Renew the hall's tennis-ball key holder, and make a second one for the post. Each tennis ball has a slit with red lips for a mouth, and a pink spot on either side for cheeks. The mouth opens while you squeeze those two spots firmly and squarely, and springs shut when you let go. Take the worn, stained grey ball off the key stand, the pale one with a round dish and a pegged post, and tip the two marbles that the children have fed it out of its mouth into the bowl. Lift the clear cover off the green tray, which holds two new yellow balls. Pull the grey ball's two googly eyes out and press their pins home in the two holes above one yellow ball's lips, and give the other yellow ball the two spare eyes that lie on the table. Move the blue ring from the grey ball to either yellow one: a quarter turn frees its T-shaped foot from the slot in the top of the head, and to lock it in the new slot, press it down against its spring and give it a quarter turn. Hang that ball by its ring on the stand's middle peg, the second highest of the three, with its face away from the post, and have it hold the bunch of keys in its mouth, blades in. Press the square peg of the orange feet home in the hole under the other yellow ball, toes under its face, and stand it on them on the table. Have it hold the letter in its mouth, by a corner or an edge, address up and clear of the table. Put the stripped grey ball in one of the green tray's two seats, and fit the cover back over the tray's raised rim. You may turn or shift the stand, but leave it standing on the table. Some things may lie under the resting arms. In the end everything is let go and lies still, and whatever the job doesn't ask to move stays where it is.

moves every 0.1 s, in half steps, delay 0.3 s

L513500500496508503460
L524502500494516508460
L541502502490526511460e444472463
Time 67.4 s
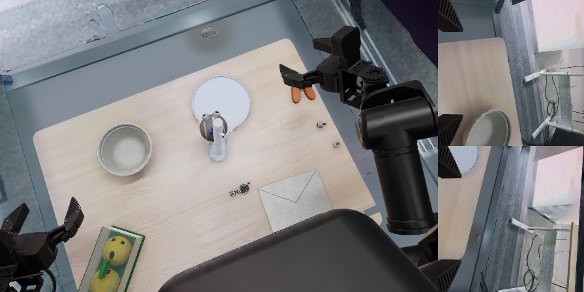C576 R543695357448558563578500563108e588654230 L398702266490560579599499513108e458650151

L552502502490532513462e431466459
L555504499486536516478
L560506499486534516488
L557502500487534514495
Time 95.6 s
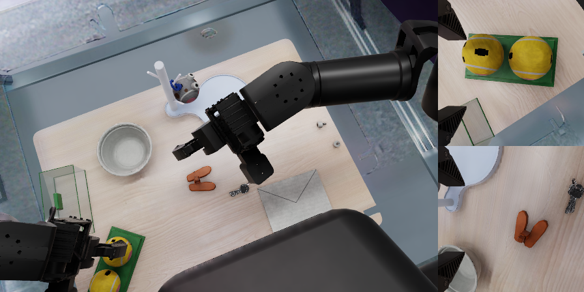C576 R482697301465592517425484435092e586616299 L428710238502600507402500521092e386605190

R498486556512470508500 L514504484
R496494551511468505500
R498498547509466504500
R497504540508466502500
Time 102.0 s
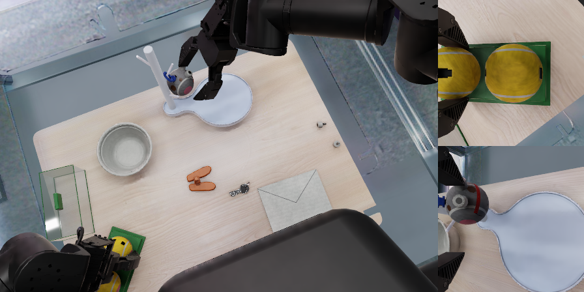C576 R477700336452585479541501409093e567602308 L434724233503599511404500528071e388611188

R509506485
R509506486
R509504486
R510504487
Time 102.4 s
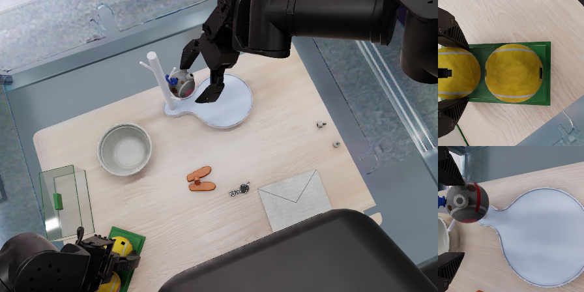C576 R478700334452585479541501409094e569601308 L434724233503599511404500528071e388611188

R510502489
R510498493
R512492497
R512486503
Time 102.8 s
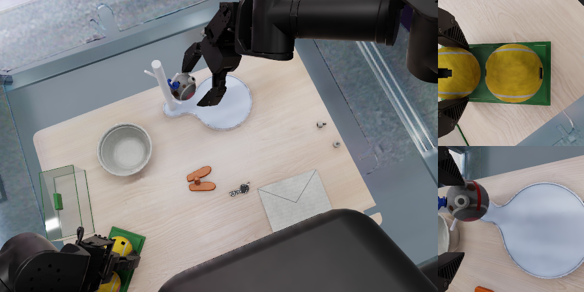C576 R479700332452585479541501409094e571601308 L434724233503599511404500528071e388611188

R507484514
R501488518
R497492516
R496492514
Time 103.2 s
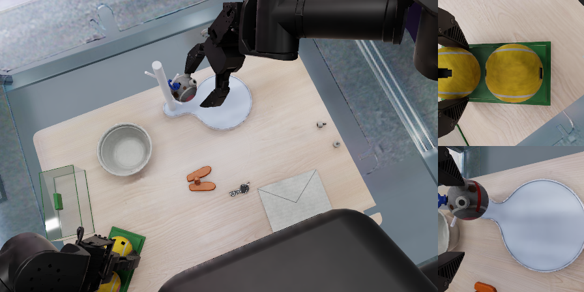C576 R481698331452585478541500409093e573600308 L434724233503599511404500528071e388611188

R496492514
R494492517
R494492517
R493494515
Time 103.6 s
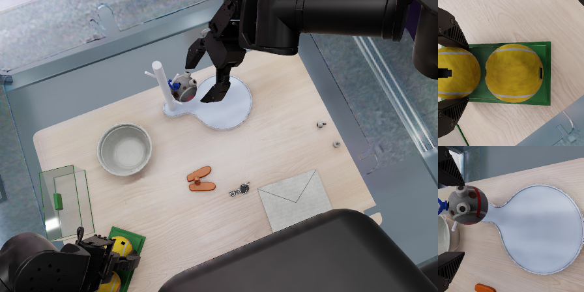C576 R481697334453585478541500409093e572599308 L434724233503599511404500528071e388611188

R496494509
R496496503
R496496503
R496496503
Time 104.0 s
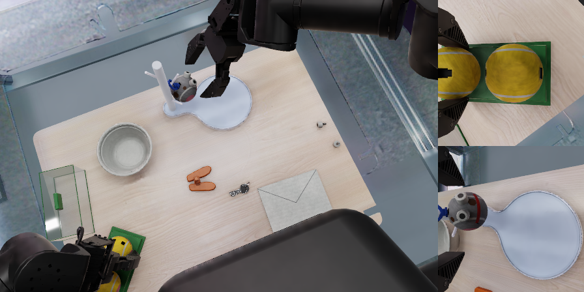C576 R481697336453585479541500409093e571599308 L434724233503599511404500528071e388611188

R497496501
R497496501
R497496501
R496496503
R496496503
R496496503
R496496503
R497496501
R497496501
R497496501
R499496502
R499498502
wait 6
R492500507502492496500
R488502512501484494500
R480506510501480494500
R483510512501482494500
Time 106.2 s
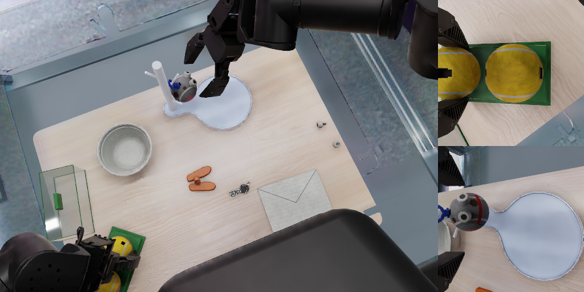C576 R481696337453585478542500409093e570599308 L434724233503599511404500528071e388611188

R481524502501488494500
R481538493500492496500
R483544483
R487542485
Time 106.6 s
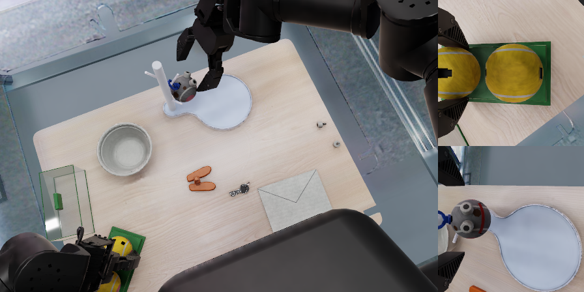C576 R477697340459587474553499415093e560601307 L434724233503599511404500528071e388611188

R494526489
R493522490
R493522492
R492524488
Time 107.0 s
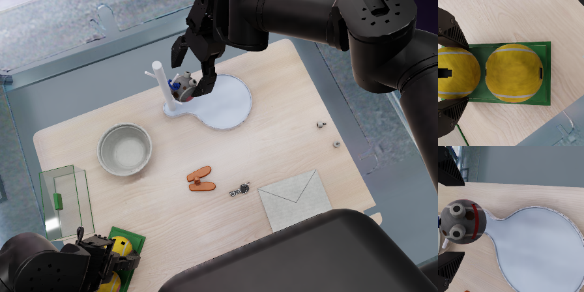C576 R473704338461588472555498416093e552605305 L434724233503599511404500528071e388611188

R496520489
R497516492
R495516491
R493518490
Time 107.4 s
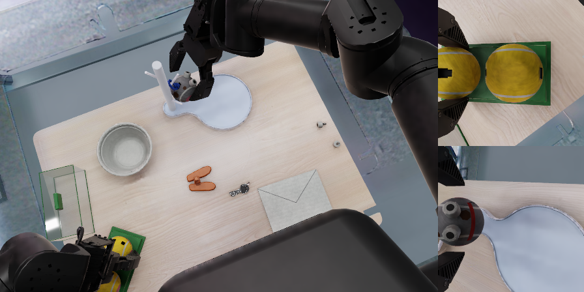C576 R472707337461588472555498416093e550608304 L434724233503599511404500528071e388611188

R495518491
R496514494
R500508496500500500475
R501504494498500499475
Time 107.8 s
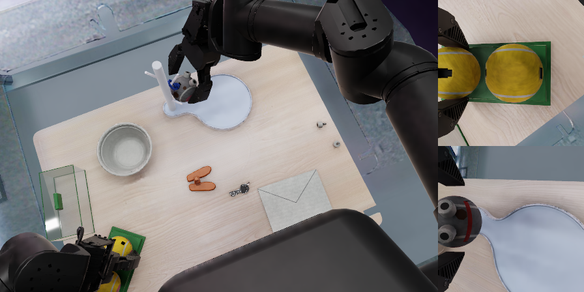C576 R471710336461588472555498416093e548609302 L434724233503599511404500528071e388611188

R502504496499500497480
R502504496501500498492
R500504496
R502502496
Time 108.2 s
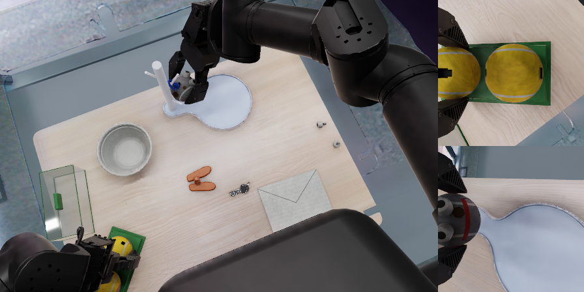C576 R471710336461588472555498416073e547610302 L434724233503599511404500528071e388611188

R502502496
R502504496
R504504497
R504502497498498499507
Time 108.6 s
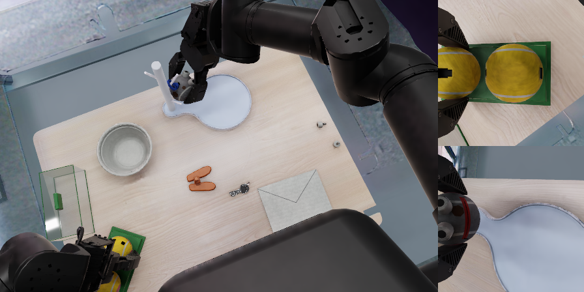C576 R470711336461588473554498416071e547610302 L434724233503599511404500528071e388611188

R504502497
R502504496
R500504496
R502504496
R502504496
R501502498
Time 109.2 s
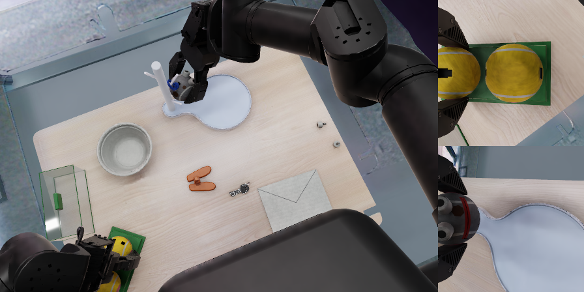C576 R470710336461588472555498417071e546610302 L434724233503599511404500528071e388611188

R501502498
R504504497
R504502497
R503502499
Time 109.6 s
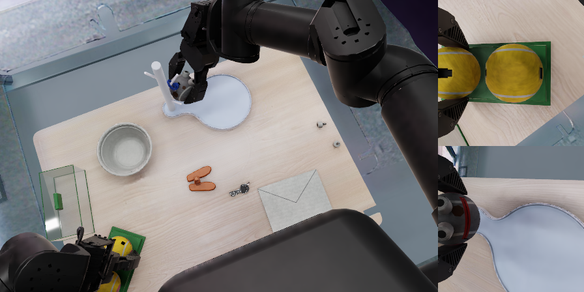C576 R470711336461588472555498417071e546610302 L434724233503599511404500528071e388611188

hold
hold
R501504498
R502504496
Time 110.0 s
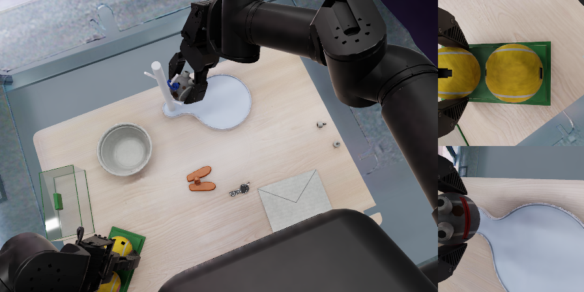C576 R470710336461588472555498417071e546610302 L434724233503599511404500528071e388611188

R503502499
R503502499
R504498500
R506492501
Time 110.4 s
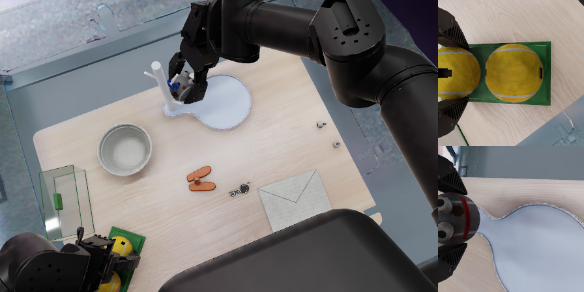C576 R470711336461588472555498417071e546610302 L434724233503599511404500528071e388611188

R508490502
R506488505
R505486504
R503486504
R505486504
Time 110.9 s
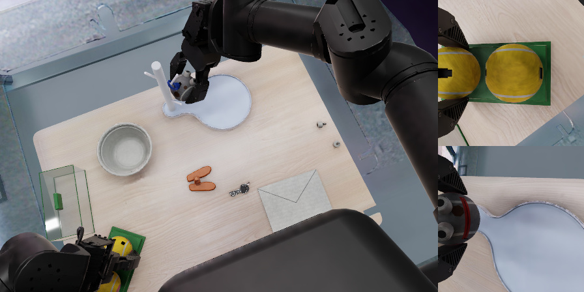C576 R472710335461588471555497417071e548609302 L434724233503599511404500528071e388611188

R505486504
R504488506
R504486506
R505484504
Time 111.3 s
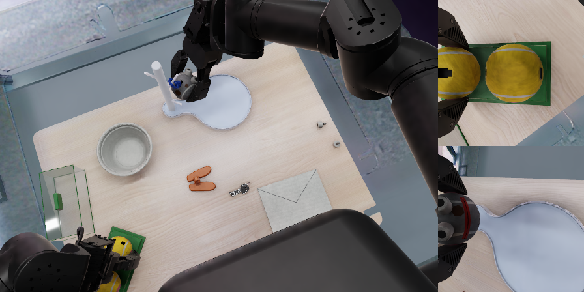C576 R473707336461588471555497417071e550607304 L434724233503599511404500528071e388611188

R505486504
R505488504
R506486505
R506488505
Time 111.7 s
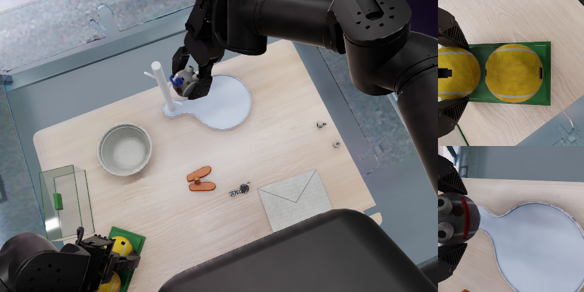C576 R474705337461588472555497417071e552606305 L434724233503599511404500528071e388611188

R505486504
R505486503
R505488503
R507488503
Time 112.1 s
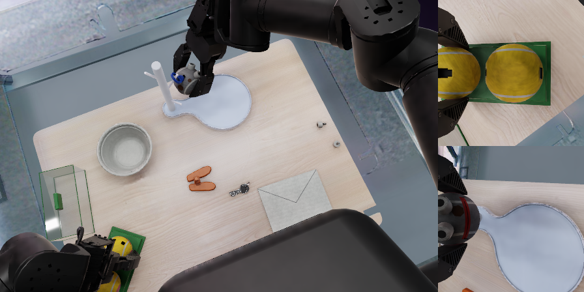C576 R475703337461588472555498417071e554604306 L434724233503599511404500528071e388611188

R507486503
R506486505
R506486505
R507486503
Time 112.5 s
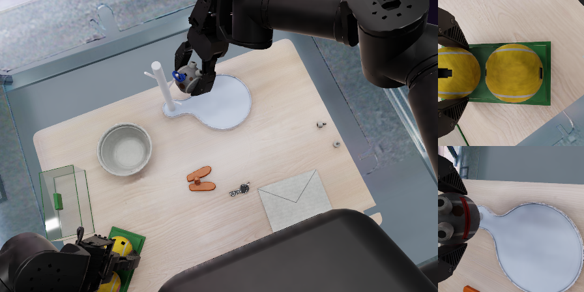C576 R476701338461588472555498417071e555603306 L434724233503599511404500528071e388611188

R506488505
R506488505
R507486503
R505488503
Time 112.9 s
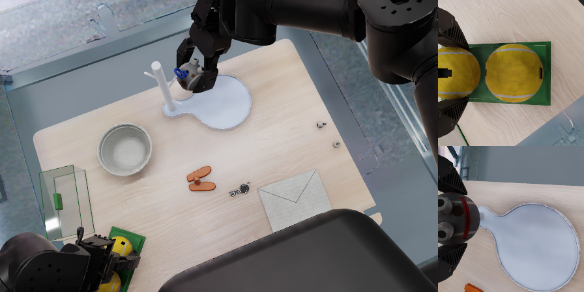C576 R477699338461588472555498417071e557601307 L434724233503599511404500528071e388611188

R502492501
R500496500
hold
hold
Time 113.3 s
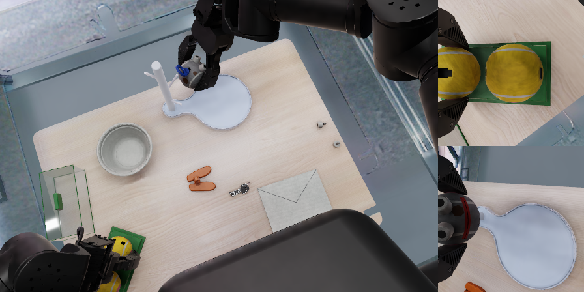C576 R478697339461588472555498417071e558600307 L434724233503599511404500528071e388611188

hold
L500480500
L500460500
R509498504 L509462513504506497490
R517498506 L521474525506512496490
R526498510 L538482537508520493490
